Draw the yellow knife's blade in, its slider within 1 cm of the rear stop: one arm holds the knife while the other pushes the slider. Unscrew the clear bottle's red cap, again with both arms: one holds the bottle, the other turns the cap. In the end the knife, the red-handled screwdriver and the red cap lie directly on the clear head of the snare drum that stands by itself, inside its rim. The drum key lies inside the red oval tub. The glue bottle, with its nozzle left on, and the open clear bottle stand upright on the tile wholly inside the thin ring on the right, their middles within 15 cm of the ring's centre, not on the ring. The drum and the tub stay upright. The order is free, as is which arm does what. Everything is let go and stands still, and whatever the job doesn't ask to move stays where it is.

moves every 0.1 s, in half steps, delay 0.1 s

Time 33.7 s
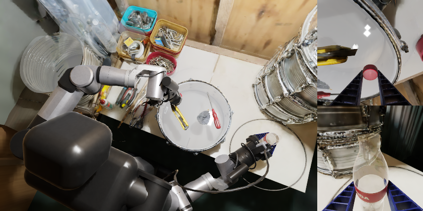C574 R608746268583517552553500415055e491713202 L496732321522597510461500592032e413651314

R496506502
R496508502
R496506502
R496506502
R496506502
R496508502
R496508502
R496506502
R496506502
R496506502
R496506502
R496506502
R496506502
R497506499
R497506499501500502528 L500500500500500500515
R497506499501500502528 L500500500500500500515
R498504501500500500524 L500500500500500500513
R500498500500500500505
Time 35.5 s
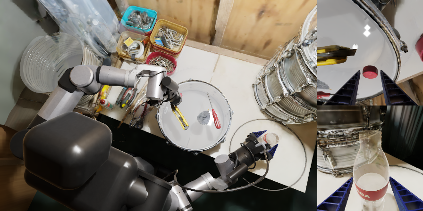C574 R607747268583517553553500415079e491713202 L496732321522597510461500592045e413651314

hold
R502496499
R504496500
R482486486501494497500 L496474502501510502500
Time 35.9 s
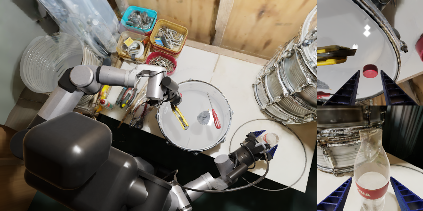C574 R607747268583518553554500416082e491712201 L496732321522597510461500592045e413650314

R461474475501486497500 L493448504502522504500
R444464463497478499500 L475422503502538504500
R433454464497472499500 L453414501503550505500
R438424482496466497500 L418440500503556505505
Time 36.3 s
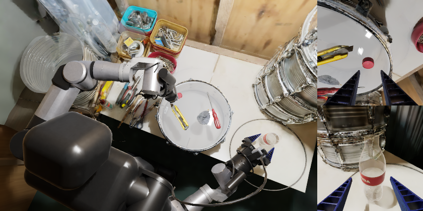C574 R599742263577518562563501422082e492705185 L491721322520598507481497598045e408645317

R445402502497462499500 L392472493504558507505
R451380522499458498500 L369498493504556509505
R447384528495456498500 L367504487504556507500e384516532
R419406540495452498500 L363508489502556508500e382522522
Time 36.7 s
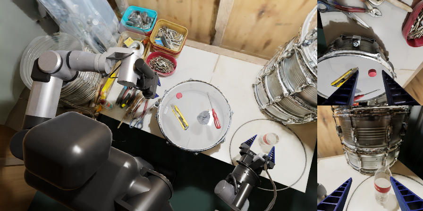C574 R588721264558518580581500441082e507676164 L468714323517599503523493597051e388641324

R396426547496450500500 L368508489501554506500
R380462550496454502500 L368506489501554506505
R373482554498458501500 L364508491502554508505
R369494551498460501500 L365508493504554507505
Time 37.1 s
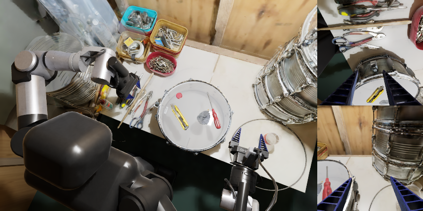C574 R567708273529520594596499471082e521646165 L440716322512599499560494580055e364642326

R367498552498460501500 L365508493504554507500
R368500554499462503495e522496523 L368514494502554508500e397502464
R367502552499460503495e527502527 L368520498503554510500e403502456
R368500554501460502500 L372528503504552507500
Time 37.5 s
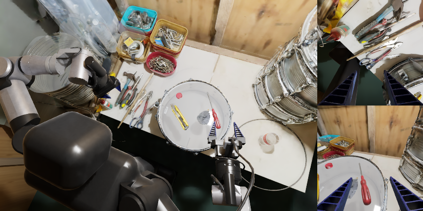C574 R541708284502521598600499499079e525643169 L412718322505600499587496549058e343640319

R369502551499460503500 L378532506504550507500
R374502548498462501500 L406530504503538505505
R382500545500464500500 L430528503500526504505
R409498533501474502500 L464516500499514503500
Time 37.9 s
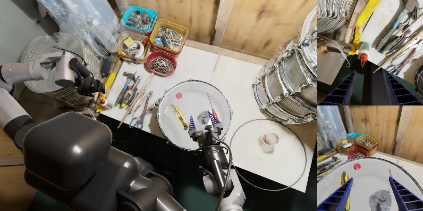C574 R516709294475522594597499526077e532643178 L390723324501600500598499518061e329638310

R435498523500482500500 L487506497
R468500511500490500500
R487498504
hold
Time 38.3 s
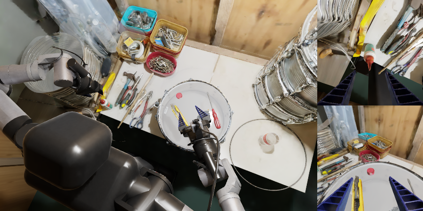C574 R505709298465522591593499536077e536645183 L387724324500600500599500514063e327637308

hold
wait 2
L502524495
L501546488
L502568477
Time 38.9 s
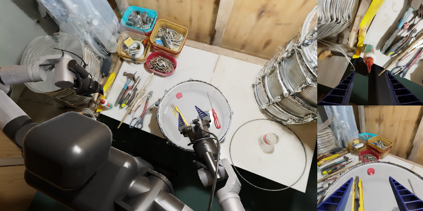C574 R505709298465522591593500536077e536645184 L387727324500600501599499514063e327638309

L502580477
L501574479
L499562485
L499554494
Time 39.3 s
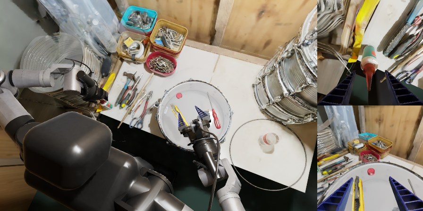C574 R505709298465522591593500536077e536645184 L388741320500600501599499514063e329645311

L498552496
L499530498498498501460
L499510498498498501460
L500502500500500500460
